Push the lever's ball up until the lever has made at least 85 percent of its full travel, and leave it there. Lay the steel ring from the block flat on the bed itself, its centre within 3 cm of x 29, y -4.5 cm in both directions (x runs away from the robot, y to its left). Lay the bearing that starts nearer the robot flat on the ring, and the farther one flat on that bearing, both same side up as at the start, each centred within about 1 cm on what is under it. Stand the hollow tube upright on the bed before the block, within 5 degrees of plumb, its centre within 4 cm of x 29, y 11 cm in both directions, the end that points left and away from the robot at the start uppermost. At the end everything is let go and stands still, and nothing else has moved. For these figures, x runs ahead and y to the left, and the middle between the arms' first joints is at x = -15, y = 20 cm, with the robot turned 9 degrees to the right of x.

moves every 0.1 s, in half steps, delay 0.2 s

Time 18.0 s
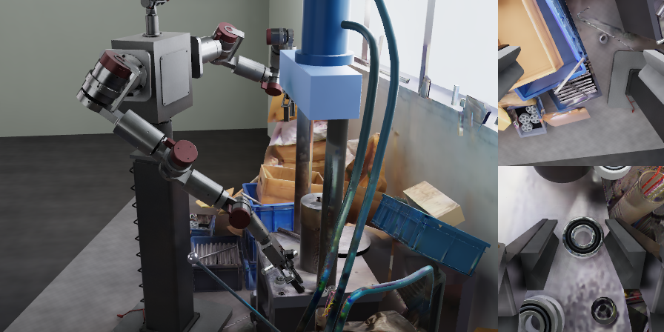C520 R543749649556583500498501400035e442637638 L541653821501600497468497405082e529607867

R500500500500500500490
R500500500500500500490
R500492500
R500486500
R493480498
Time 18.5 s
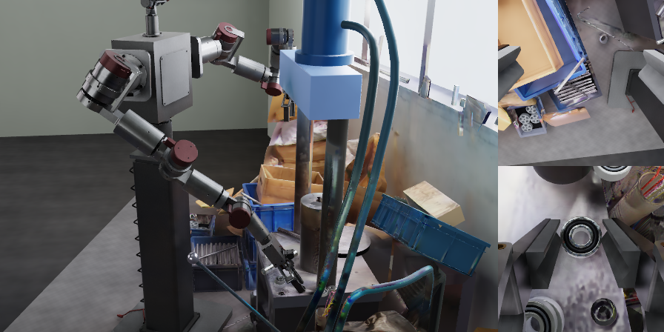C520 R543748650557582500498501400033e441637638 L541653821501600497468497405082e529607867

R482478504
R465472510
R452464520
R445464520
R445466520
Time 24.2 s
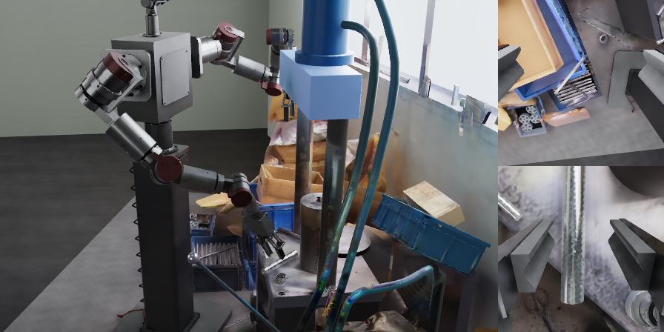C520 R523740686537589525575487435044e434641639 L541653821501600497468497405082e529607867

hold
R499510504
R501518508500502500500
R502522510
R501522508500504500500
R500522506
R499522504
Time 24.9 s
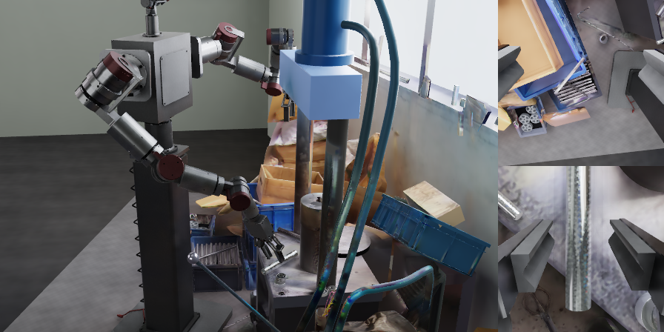C520 R523744687537590524574487434044e435641642 L541653821501600497468497405082e529607867

R501512502
R501506502
R503506501
R501504502500500500460
R501500502500500500460
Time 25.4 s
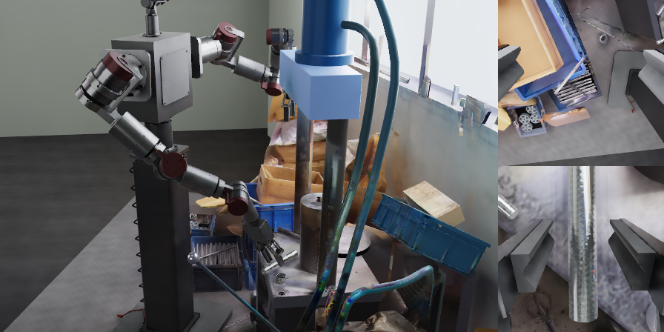C520 R523748688537590524573487433044e436640644 L541653821501600497468497405082e529607867

R500500500500500500467
R500500500500500500477
R500498500500500500477
R500498500500500500477
R500494500
R502488499
R498480501
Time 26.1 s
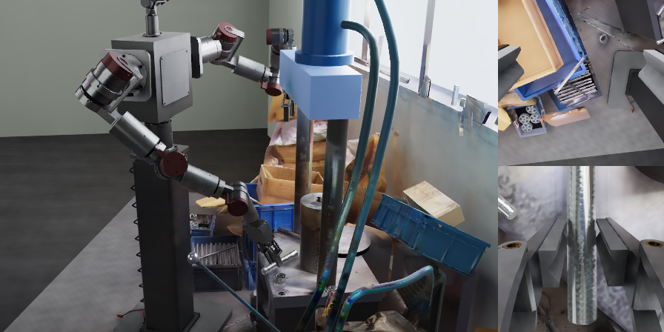C520 R523748688537590524573487433023e436640645 L541653821501600497468497405082e529607867

R494474502
R488468509
R481464513
R488480509
R496496501
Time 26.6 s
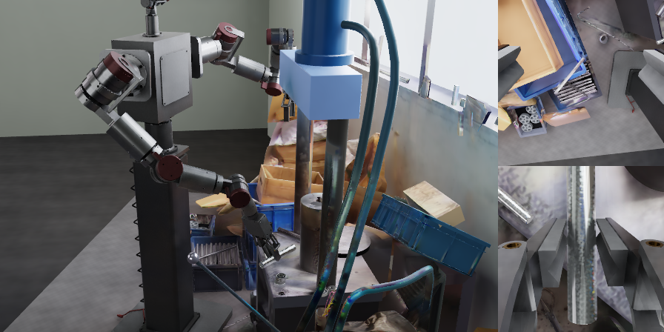C520 R521742690537590524573488433023e433642642 L541653821501600497468497405082e529607867

hold
hold
hold
R500494506504500499490e494504496
R501480527513502495490e487508488
R500464553525506493490e479512478
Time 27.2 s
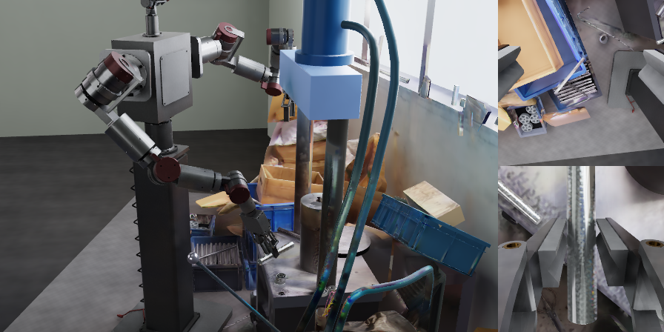C520 R520740690537590524574488433024e431643640 L541653821501600497468497405082e529607867

R490446578536508493490e470516470
R475430596545508494490e464518464
R455418605550508497490e457518458
R434412605552506503490e453516457
R418410597550504510490e453514459
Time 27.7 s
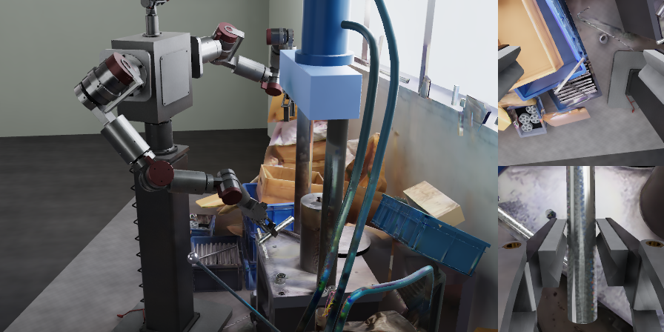C520 R519725710544576547569505427024e425646634 L541653821501600497468497405082e529607867

R410412588550504514490e456510461
R415422571543502514490e460506466
R430440548533500514490e469504473
R454464527518500508490e481502483
R482486509506500504490e491500493
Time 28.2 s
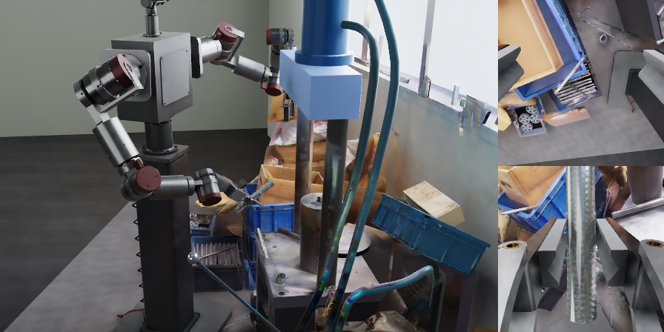C520 R498703733540554574564541435024e415648625 L541653821501600497468497405082e529607867

R496496501
hold
hold
hold
L496510482496496501500e500508494
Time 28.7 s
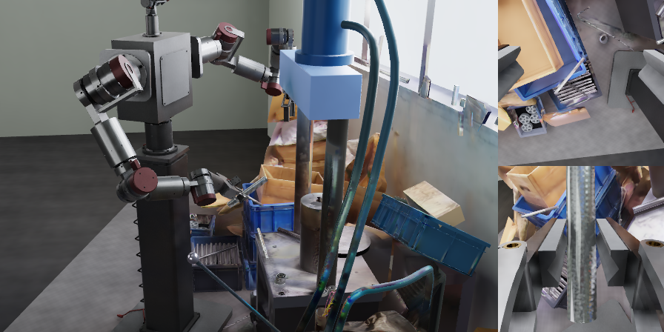C520 R493701735538552577562547437024e412649623 L541653821501600497468497405082e529608867

L488536436489488506500e495528474
L473570378481476513500e485556452
L450594333474468518500e470578434
L424606302470464523500e451594424
L405604294467460527500e432598423
L391588303469462526500e419592429
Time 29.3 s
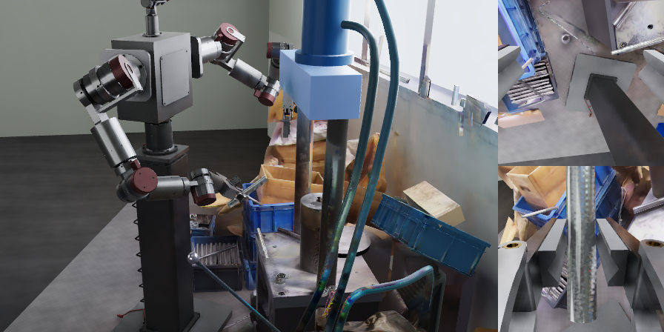C520 R493701735538552577562547437024e412649623 L535668792494598480490480403082e524619857

L389566327473468527500e416576437
L404542364478474523500e427556452
L437522419486484514500e450534473
L471510468494496506500e478514491
L492504495
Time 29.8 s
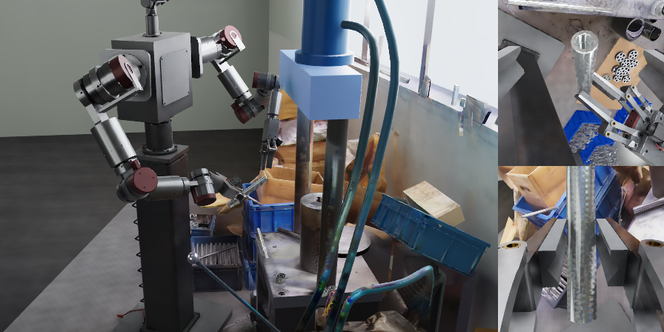C520 R493701735538552577562547437024e413649623 L512685749485588455526459412082e508638842

L500500500
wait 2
R506478511
R514456522
R518446526
R514452522
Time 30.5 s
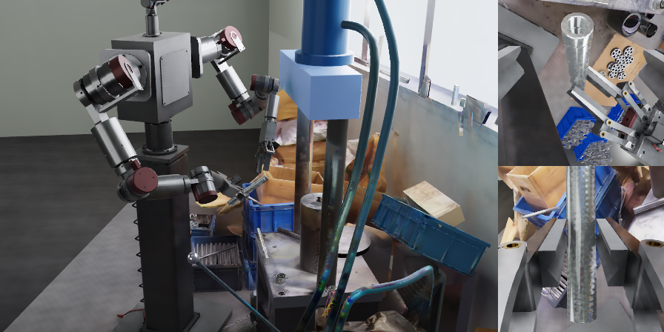C520 R494699736538552576562547437024e413649624 L510686747484587453528459413082e505639841

R511464517
R509476512
R504490505
R501496502
hold
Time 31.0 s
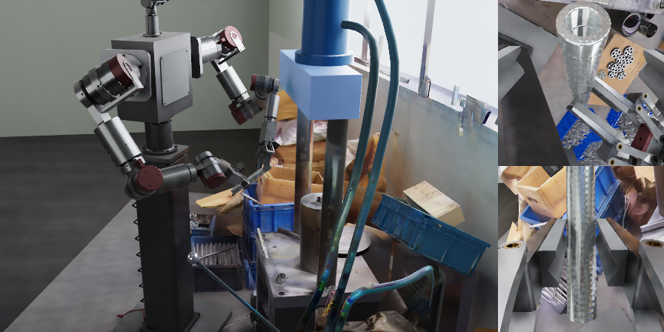C520 R497690741538552576562547437023e417648627 L510686747484587453528459413082e505639841

hold
L499500498500500500460
L500500500500500500460
L500500500500500500460
L500500500500500500460
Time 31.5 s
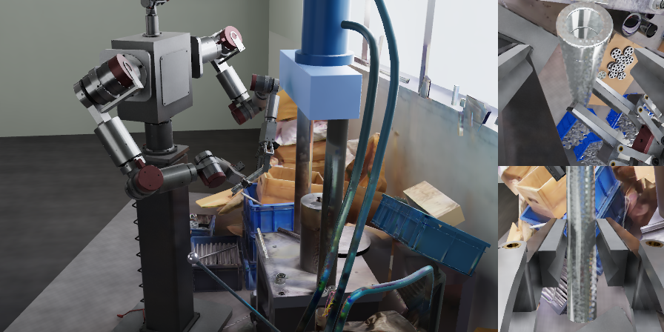C520 R497689741538552576562546437023e418648627 L510686747484587453528459413063e505639841

L500500500500500500461
L500500500500500500474
L500500500499500498477
L500500500499500498477
L498500501500500500477
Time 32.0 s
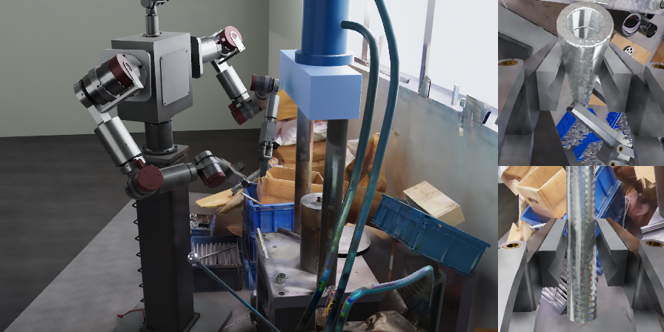C520 R497689741538552576562547437023e418648627 L510686747484587453528459413024e505639841

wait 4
R500500500502500499522
R500500500500500500522
R500500500500500500519
hold
hold
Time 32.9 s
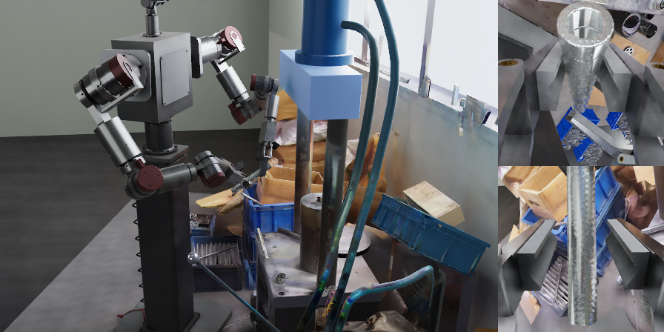C520 R497688741539551577562547437042e418648627 L510686747485587453528459413024e505640841

hold
hold
R497494491
R491486482
R483476466
R477468455
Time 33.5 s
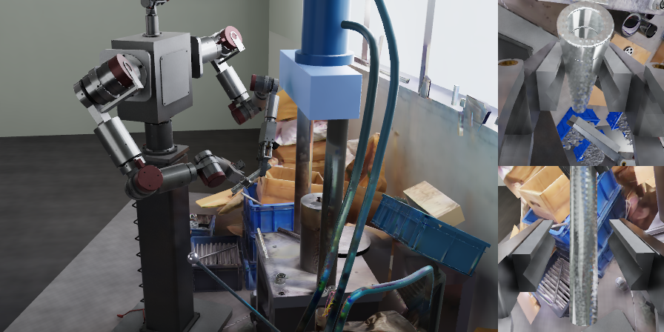C520 R497687740539550577563547438043e417648626 L510686747485587453528459413024e505640841

R477464447500502500465
R473464444498502501465
R463454433498500501476
R454444425500500500494
R472468451
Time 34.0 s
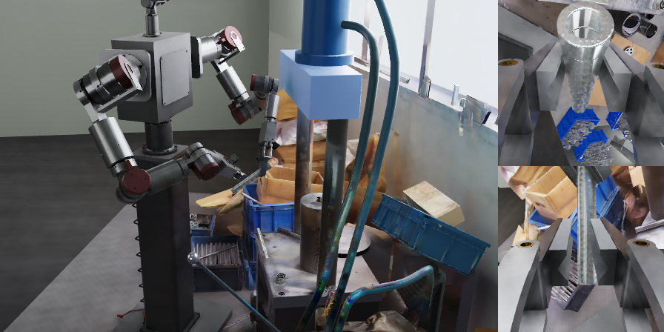C520 R490676729539550577562547438011e412647616 L510686747485587453528459413024e505640841

R493498481
hold
hold
hold
hold
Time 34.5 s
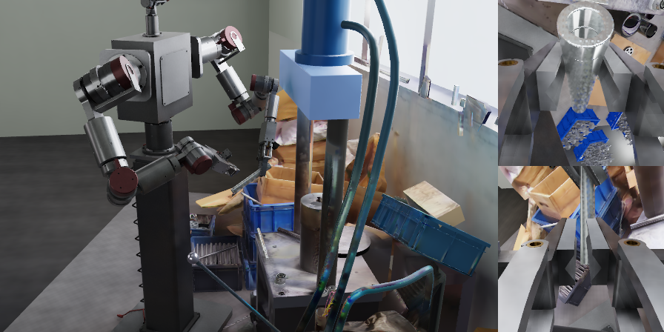C520 R486670721540550577562547438008e408645608 L510686747485587453528459413024e505640840

L504506494501500497490e502500495
L516524479501502491490e502498487
L528544460502506482490e500498477
L542562445502508471490e500498466
L553572434503514461490e498498460
L561578427504524452490e498496452
L564572417505534443490e496494446
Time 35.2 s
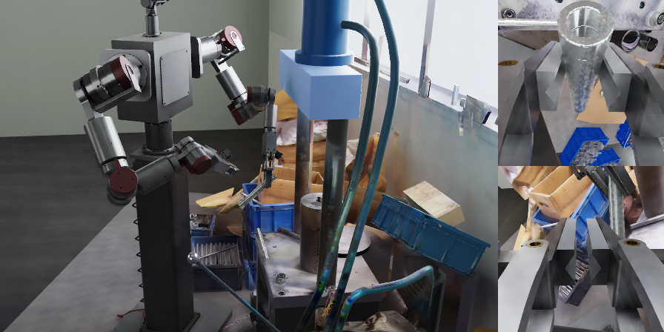C520 R486670721540550577562547438008e408645608 L517698739497590456516457411024e505639836

L559558411504542435490e493494445
L546542405503552431490e491494446
L529528403503558433490e491492450
L508516404503560437490e489492453
L492508412505560443490e487494458
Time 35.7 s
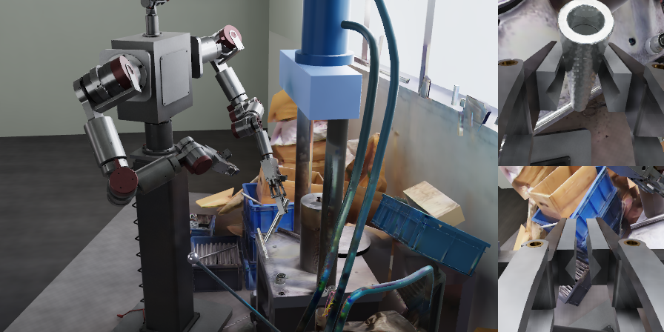C520 R486670721540550577562547438008e408645608 L532714717530583453459467415024e503638823

L481506428506554453490e488494466
L478504446504542464490e491496476
L487502469501524480490e495496485
L493500488501510491490e497498492
hold
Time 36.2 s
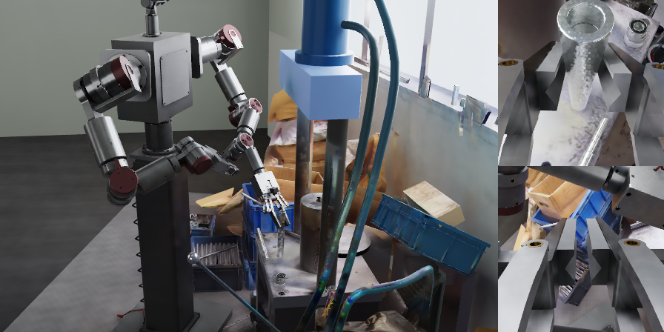C520 R486670721540550577562547438008e408645608 L530717699538570440418497444024e501637814

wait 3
L502500499
L502502499
L500506500
L500506500
L497506499
L500506500
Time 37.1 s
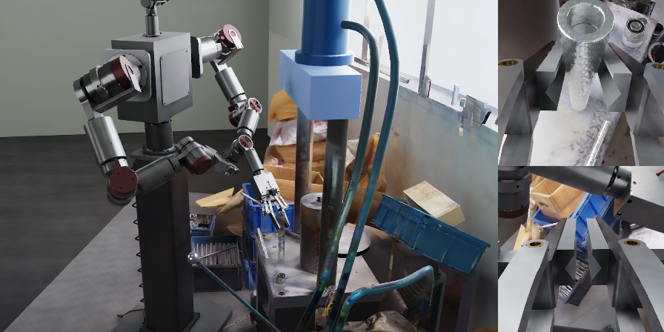C520 R486670721540550577562547438008e408645608 L530717698539569439416500446024e500636813

L500506500
L500506500
L497506499
L498506501
L500504500
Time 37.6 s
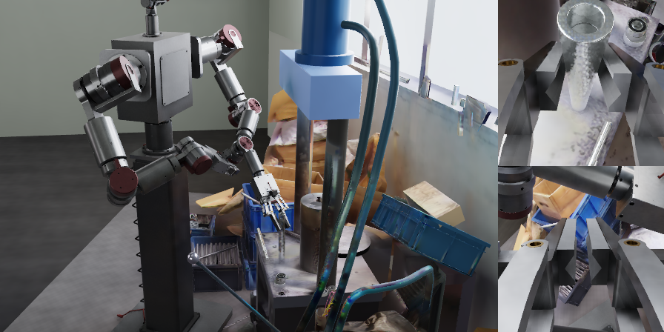C520 R486670721540550577562547438008e408645608 L530718698539569439416500446024e500636813

L500506500e508494497
L500506500e507494495
L503504501
L503504501
L500506500
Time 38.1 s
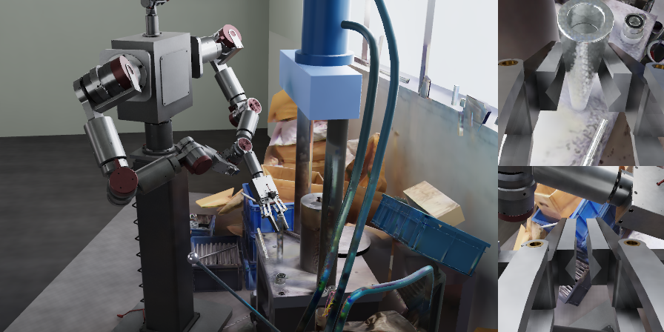C520 R486670721540550577562547438008e408645608 L528720697538569439416499446024e500636812

L500506500
L500506500
L500500500
L500500500
hold
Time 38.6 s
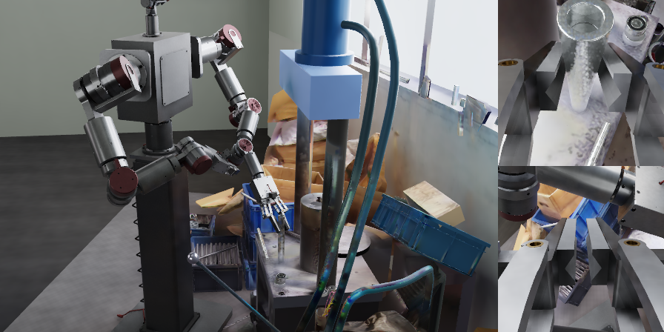C520 R486670721540550577562547438008e408645608 L530720697539569439416500446024e500636812

hold
hold
L501500502500500500529
L500500500500500500529
L500502500500500500525
L500500500500500500507
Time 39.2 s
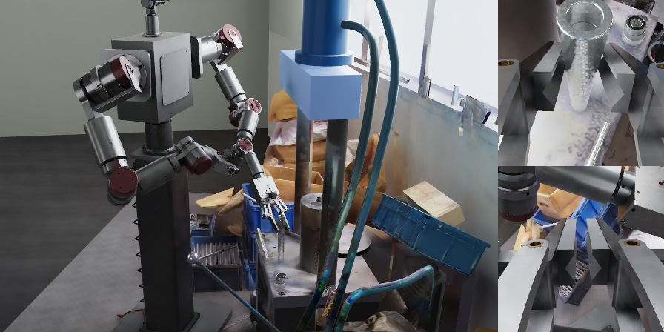C520 R486670721540550577562547438008e408645608 L529720697539569439416500446035e500636812

hold
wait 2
L496492506
L490484514
L484470531
L478458544
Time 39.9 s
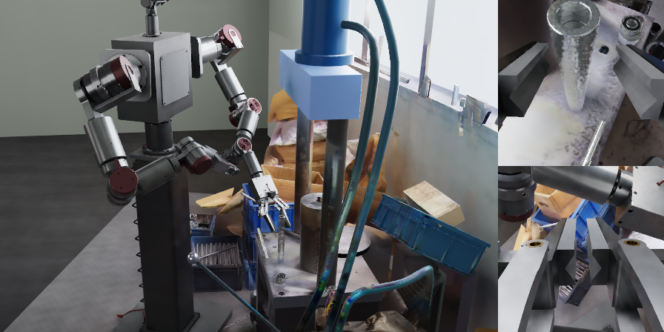C520 R486670721540550577562547438008e408645608 L528719697538569438415499447050e500636813

L476454551
L474452552
L481462541
L487474530
L493488517
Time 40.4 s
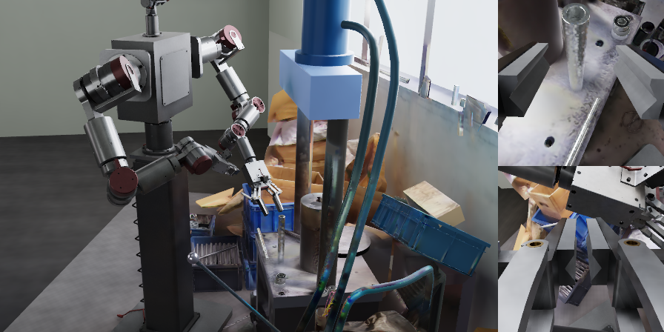C520 R486670721540550577562547438008e408645608 L521707708538569438415499447050e504638823

L498498507
hold
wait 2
R500512483497504503500e493498492
R498544430491514510500e466492472
R489586364483526519500e432482446
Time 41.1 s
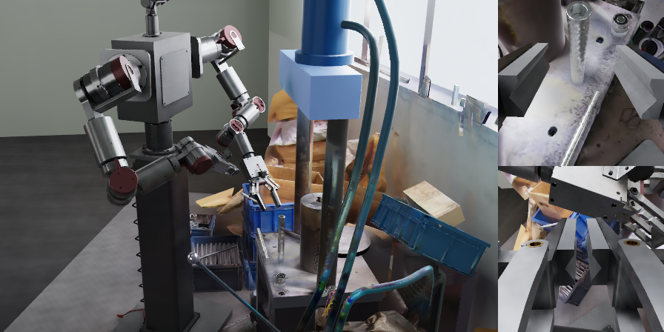C520 R486671720540550577562547437008e406644607 L520705711538569439416499446050e504638826

R469618303473536527500e403464426
R440630252465542532500e385442412
R412622221457542533500e379416407
R387600211452540532500e386394409
R378566225451534528500e404378418
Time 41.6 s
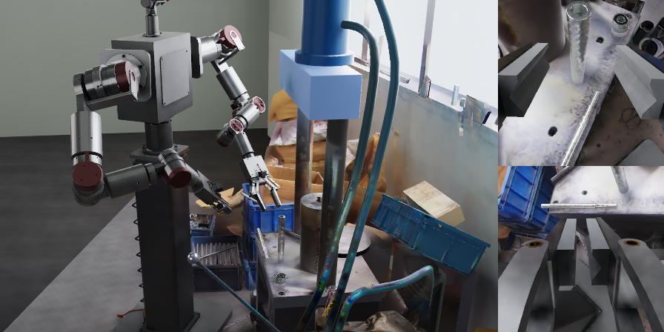C520 R478695675546573551530541414008e388635592 L520705711538569439416499446050e504638826

R379532248451524524500e427372428
R396506293458516519500e451382446
R420492348467510514500e471404461
R451492411479504507500e487440477
R479496465491502503500e497476491
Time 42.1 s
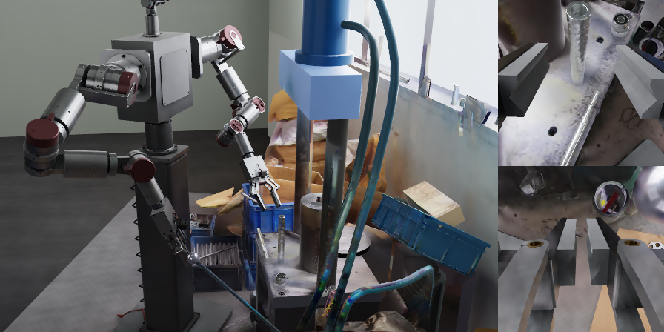C520 R452706613536593507500507400008e368608574 L520705711538569439416499446050e504638826

R493500492
hold
hold
hold
R516490498
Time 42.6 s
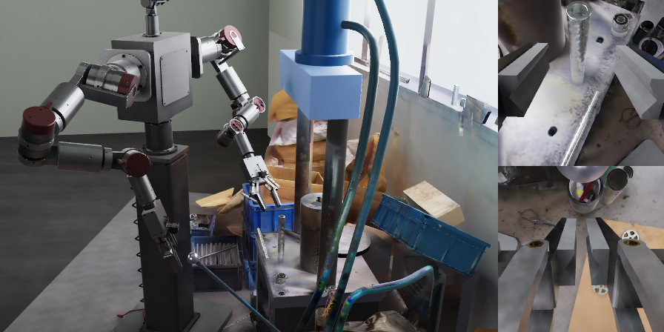C520 R447705605533594500498500400008e367602572 L520705711538569439416499446050e504638826

R533480499
R542476500
R540478500
R543476501
R549472501501498496500
R564462500502498493500
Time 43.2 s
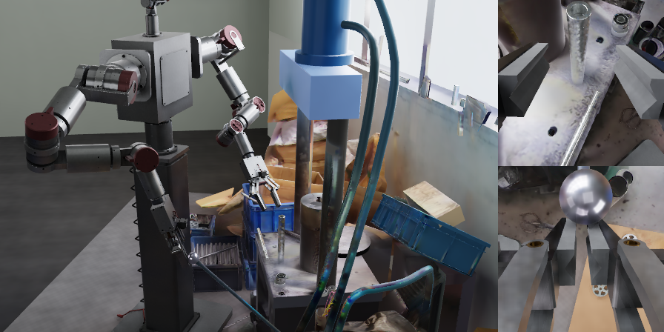C520 R453701605531595500499500400008e372606572 L520705711538569439416499446050e504638826

R570458500502500493500
R575456501499502492500
R575454503499500492500
R577454502501500491500
R577454502501500491500
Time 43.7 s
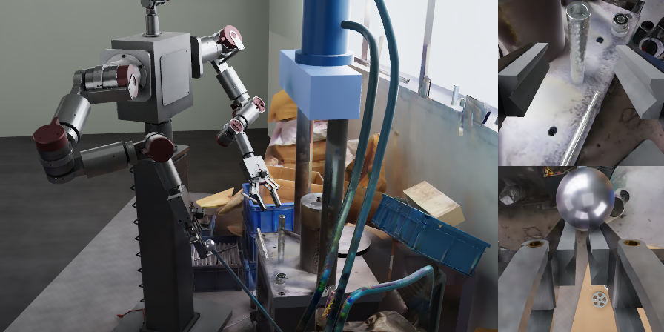C520 R468692605535594500499500400008e382614573 L520705711538569439416499446050e504638826

R575456503501500491500
R575454503501500491500
R565460502500500494500
R556464503
R544472503501500496500
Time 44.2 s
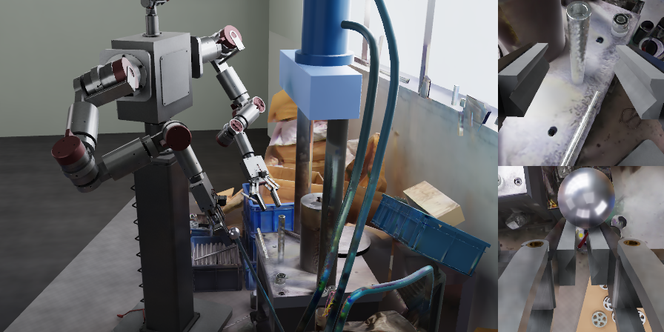C520 R486682605540592500499500400008e396620576 L520705711538569439416499446050e504638826

R537476502
R523486500501498496500
R518488502
R498486501
R487480500
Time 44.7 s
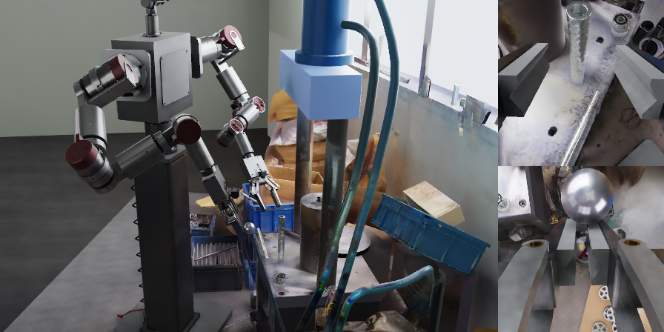C520 R494677605543590500499501400008e404621577 L520705711538569439416499446050e504638826

R470470498
R457458499
R454456497498500501532
R456458497498500501532
R467470497500500500521
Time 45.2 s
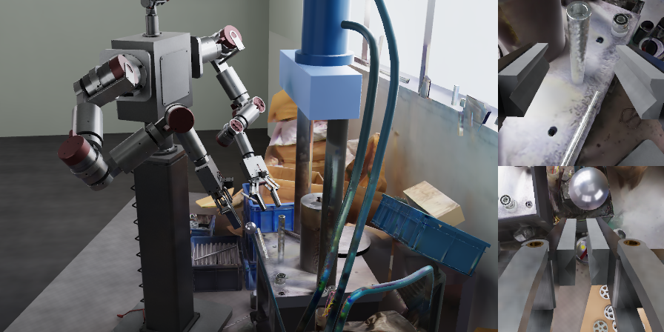C520 R489668606545589501500501400013e402618575 L520705711538569439416499446050e504638826

R478480497500500500505
R489492498
R496498499
hold
hold
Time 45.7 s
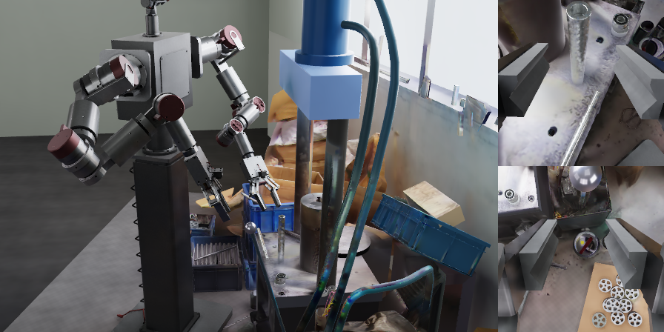C520 R483662605545590501500501400038e399614572 L520705711538569439416499446050e504638826

hold
hold
hold
hold
hold
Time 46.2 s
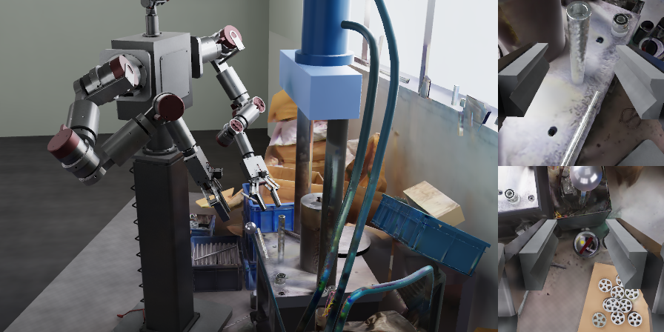C520 R483662605545590501500501400038e399614572 L520705711538569439416499446050e504638826

hold
hold
hold
hold
hold
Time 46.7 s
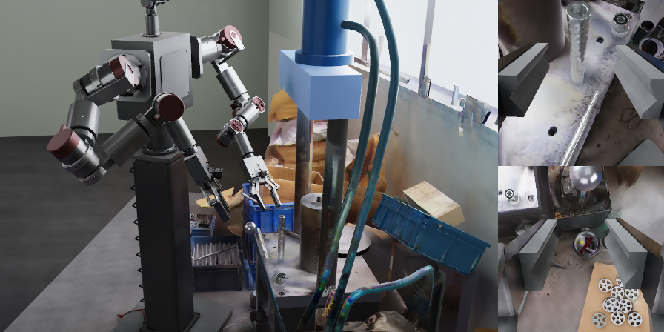C520 R483662605545590501500501400038e399614572 L520705711538569439416499446050e504638826

hold
hold
hold
hold
hold
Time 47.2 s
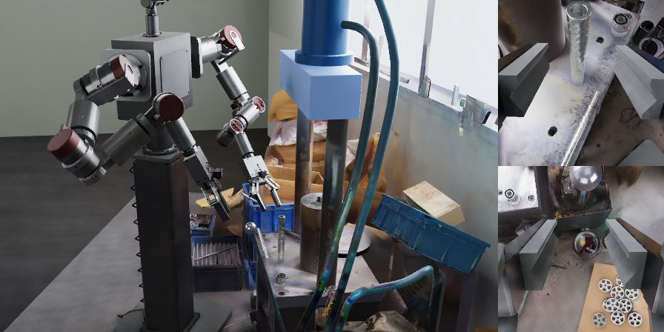C520 R483662605545590501500501400038e399614572 L520705711538569439416499446050e504638826

done
